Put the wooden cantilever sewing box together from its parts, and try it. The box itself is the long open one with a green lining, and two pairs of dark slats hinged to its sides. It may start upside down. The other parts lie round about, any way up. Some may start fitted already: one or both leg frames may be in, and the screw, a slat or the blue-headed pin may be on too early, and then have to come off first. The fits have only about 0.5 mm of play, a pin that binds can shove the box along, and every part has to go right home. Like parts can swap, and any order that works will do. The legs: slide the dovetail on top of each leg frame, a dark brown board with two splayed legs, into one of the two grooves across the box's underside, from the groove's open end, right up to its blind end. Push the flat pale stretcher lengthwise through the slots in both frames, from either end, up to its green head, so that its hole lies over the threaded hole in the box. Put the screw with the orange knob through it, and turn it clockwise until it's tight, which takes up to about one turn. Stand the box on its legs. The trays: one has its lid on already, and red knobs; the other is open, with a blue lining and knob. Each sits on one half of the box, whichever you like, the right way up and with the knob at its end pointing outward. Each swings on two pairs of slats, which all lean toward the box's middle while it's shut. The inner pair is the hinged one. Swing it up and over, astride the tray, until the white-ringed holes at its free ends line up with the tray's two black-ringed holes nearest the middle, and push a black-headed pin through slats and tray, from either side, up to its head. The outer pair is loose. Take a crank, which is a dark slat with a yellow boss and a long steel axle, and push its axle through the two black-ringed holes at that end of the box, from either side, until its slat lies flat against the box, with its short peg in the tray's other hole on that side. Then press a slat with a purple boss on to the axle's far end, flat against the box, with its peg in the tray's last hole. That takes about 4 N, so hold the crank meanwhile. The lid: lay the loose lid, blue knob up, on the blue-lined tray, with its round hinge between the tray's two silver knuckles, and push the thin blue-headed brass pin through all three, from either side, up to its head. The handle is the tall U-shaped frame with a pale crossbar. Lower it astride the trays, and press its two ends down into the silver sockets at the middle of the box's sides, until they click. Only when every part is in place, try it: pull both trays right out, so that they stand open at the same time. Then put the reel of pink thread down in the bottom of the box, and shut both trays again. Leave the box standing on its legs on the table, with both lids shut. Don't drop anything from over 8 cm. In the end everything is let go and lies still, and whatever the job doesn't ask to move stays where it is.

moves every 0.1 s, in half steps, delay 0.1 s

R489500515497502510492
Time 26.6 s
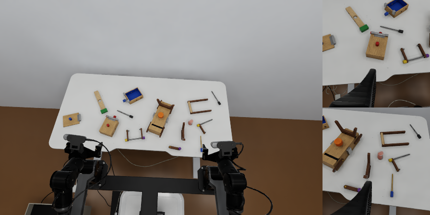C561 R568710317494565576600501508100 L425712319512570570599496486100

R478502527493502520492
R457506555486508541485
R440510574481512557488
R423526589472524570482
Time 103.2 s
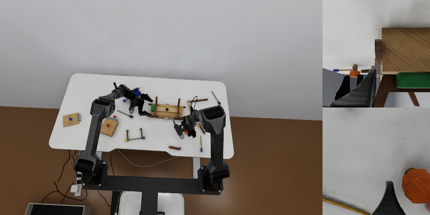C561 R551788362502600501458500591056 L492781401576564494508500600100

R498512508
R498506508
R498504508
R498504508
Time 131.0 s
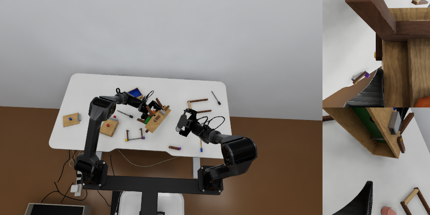C561 R530742364449564558532452582098 L503766380587547487546428552084

R368464512525440545500 L486422493441448477490
R399470512518456539500 L494426496455460479490
R424476508514466531500 L498430500467470480490
R456486505507480520500 L506436504483484481490
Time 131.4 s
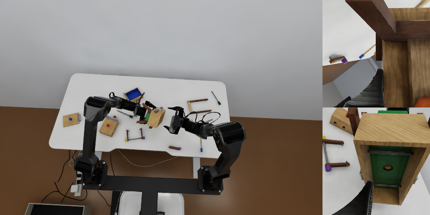C561 R513738365423544546520448583098 L500763379590544499527446580084

R478492503505490510500 L510438505493492482490
R488496501502494504500 L512442505499498482490
R492498502 L512442503499500482490
R492498502 L512442503501502482490
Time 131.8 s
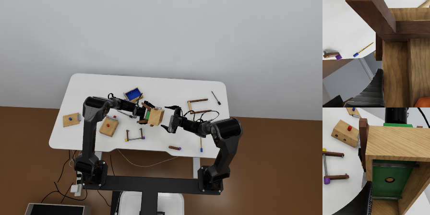C561 R511737365420540544519448583098 L499762379590544502523449583084

R494498502 L512442503501502482490
R496500502 L514448499501502484490
R496500500 L512460497499504486490
L508476496499504490490
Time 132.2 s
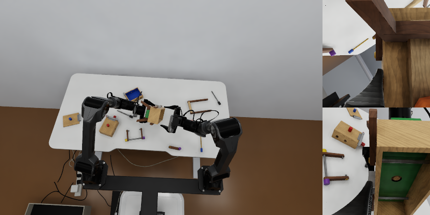C561 R510737366419540543518448583098 L500757380592540503520448583084

L506488496500502494490
L502496500
hold
hold
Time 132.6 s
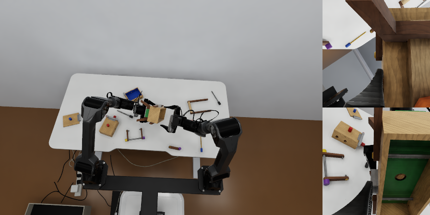C561 R510737366419540543518448583098 L501755379593536501519448583084

hold
R492504504
R484508509
R469514518498500500500
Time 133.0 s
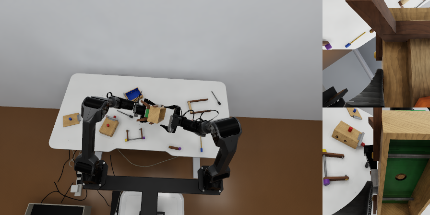C561 R509738366418540542518448583098 L501755380593536502519447583084

R459518526
R458522530
R460526528
R467524524
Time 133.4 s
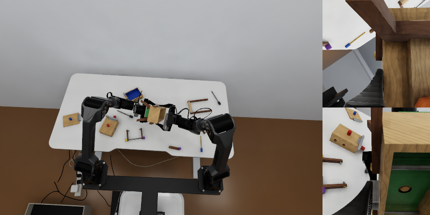C561 R502740369417538541518448584098 L501755380593536502519447583084

R473520520
R487514513
R496510508
R502506504
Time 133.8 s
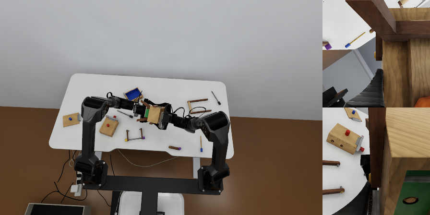C561 R498742372418539542518448584098 L501755380593536502519447583084

R504506504
R504506502
R504506502
R504504502
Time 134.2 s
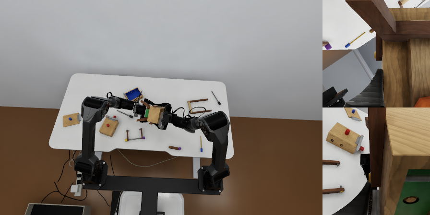C561 R498742372418539542518448584098 L501755380593536502519447583084

hold
hold
hold
hold
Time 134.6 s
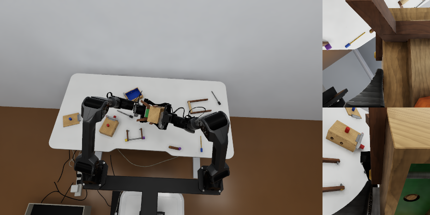C561 R498743372419540542518449584098 L501755380593536502519447583084

hold
R500500500498500500460
R500498500498500500460
R500498500500500500460
R500500498500500500460
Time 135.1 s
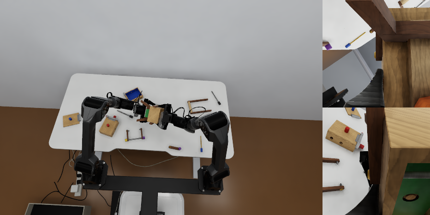C561 R498743372419540542518448584084 L501755380593536502519447582084

R500500498500500500460
R500500498500500500460
hold
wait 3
L500500500498500500514
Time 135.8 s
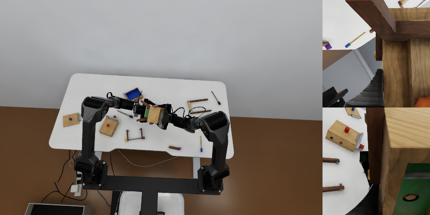C561 R498743372419540542518448584084 L501755380593536502519447582084

L500500500498500500514
L500500500498500500512
R494490502 L498506500
R494490502 L498506500
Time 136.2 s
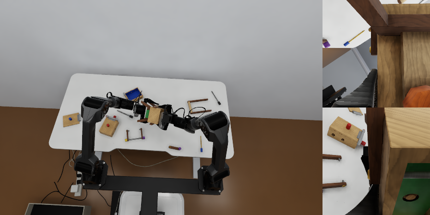C561 R499745372420542542518449584084 L501754380594535502518448583097

R494490502 L500506500
R494490502 L500506500
R494490502 L498506500
R494490502 L500504500
R496492502 L500504500
R496492502 L500504500
R496492502 L500504500
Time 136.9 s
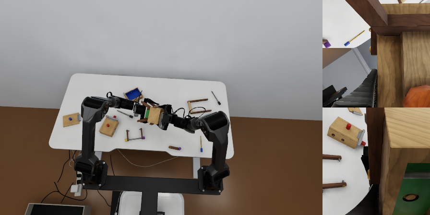C561 R499745372420542542518449584084 L501754380593535501519447583097

R496492502 L500504502
R496492502
R496492502
R496492502
R496492500
R496494500
R496494500
R496494500
R498494500
R498494500
R498494500 L484498499
R498496500 L470494498
L442484497500500502500
L415474493
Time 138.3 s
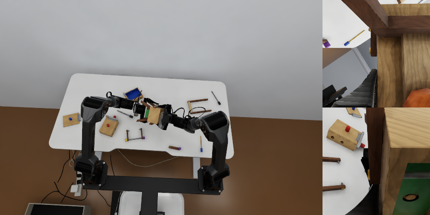C561 R498743372419540542518449584084 L500753380594535501519447583097

R508512502501498488490 L375480481507506522500
R512522501505496476490 L348488469514510537500
R512530499516488459490 L333504451519516555500
R510528503525482448490 L326522438522520567500
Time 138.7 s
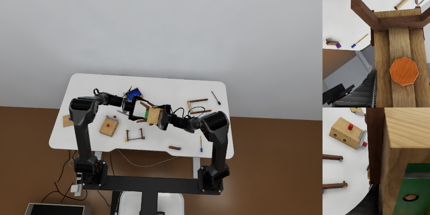C561 R498746371421547540511447584084 L479747379588547502528443577097

R510530505534474436490 L320530436524520575500
R514534507538468428490 L318532436526520577500
R516538505538462422490 L316530436526520577500
R520542505537460420490 L314530438526520577500
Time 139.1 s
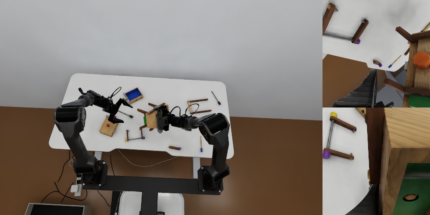C561 R499751370432563537482436574084 L455748372568573503554447565097

R520542505533458420490 L329526444524518571500
R522540507531456420490 L341524449522518565500
R527540510527458418490 L373520459517516551500
R529546508525454416490 L400518468512514541500
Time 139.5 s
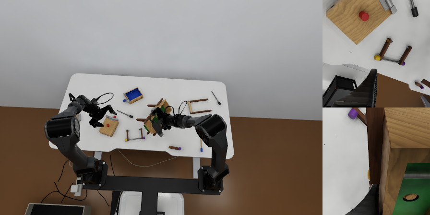C561 R499756370451580535439440552084 L431750364540591509576462553097

R532550506523454413490 L439514477507510526500
R536550506519454413490 L465512484503506516500
R540554506515458411490 L479512487500504508500
R542558506511460411490 L485512487500504506500
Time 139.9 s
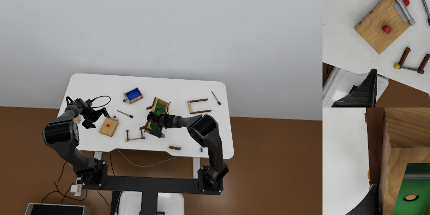C561 R499763370476590536408467522084 L423751362529595512581469549097

R542562506508472431490 L485512487500504506500
R543560508507482450490 L487512487498502506500
R541548510504494468490 L489508491
R539536514505502478490 L492504494
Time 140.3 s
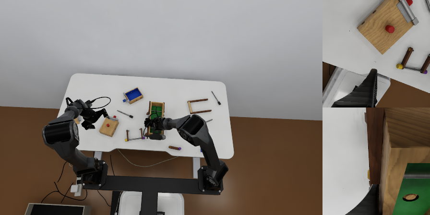C561 R500774369494593536400493503084 L422752361528595512583470548097

R537518516505506482490 L494502496
R539510512505508484490
R541510508503508484490
R541510508503506484490
